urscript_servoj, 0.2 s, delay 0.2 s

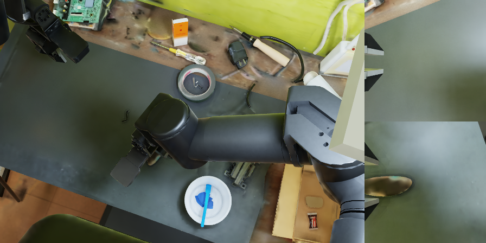R joints -83 -1 122 -97 2 26 56, 292 87 46, 1 0 -100, 27 96 0, 46. L joints -73 71 -95 -93 -6 6 -65, 419 402 105, -1 -1 -100, -95 31 0, 20. Camera 157 -23 873, 25 10 -96, 36 -93 0
servoj([-1.4536, -0.0251, 2.1367, -1.6978, 0.0288, 0.4470, 0.9734]) # right
rq_move(144) # right
servoj([-1.2713, 1.2369, -1.6645, -1.6226, -0.1133, 0.1021, -1.1364]) # left
rq_move(208) # left

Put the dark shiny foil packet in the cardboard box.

servoj([-1.4033, -0.0249, 2.1081, -1.6621, 0.0760, 0.4234, 0.9994]) # right
rq_move(146) # right
rq_move(204) # left
